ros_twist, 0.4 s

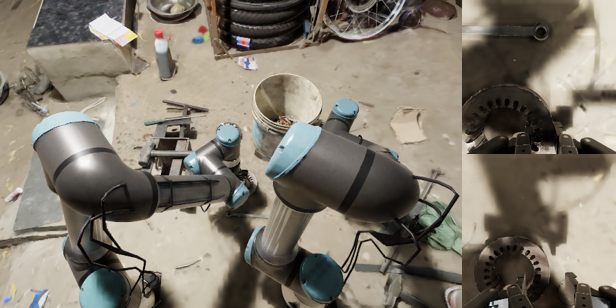R 443 -427 64, 0 0 -100, -77 64 0, 55. L 405 -65 15, 0 0 -100, 17 99 0, 29. Camera -120 -47 1004, 56 -2 -83, -7 -100 -2

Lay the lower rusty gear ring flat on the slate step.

right_twist: {linear: {x: 0.000, y: 0.000, z: 0.000}, angular: {x: 0.00, y: 0.00, z: 0.00}}
right_gripper: {position: 0.054}
left_twist: {linear: {x: -0.021, y: -0.003, z: 0.164}, angular: {x: 0.00, y: -0.01, z: 0.30}}
left_gripper: {position: 0.000}
